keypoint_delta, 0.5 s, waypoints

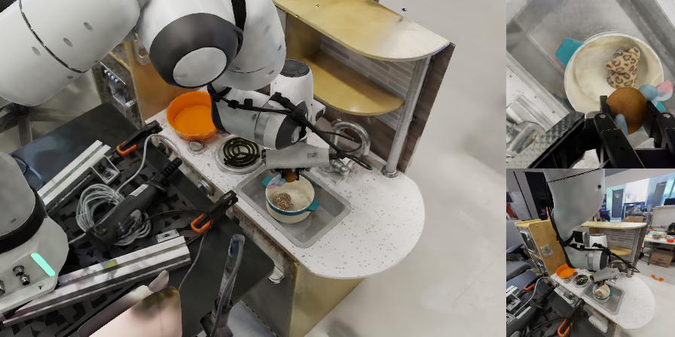R 89 1004 807, 4 100 1, -100 4 -4, 32. Camera 1136, 0 77 64, 100 0 0

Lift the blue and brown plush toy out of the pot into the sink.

R445453530463502496528498511
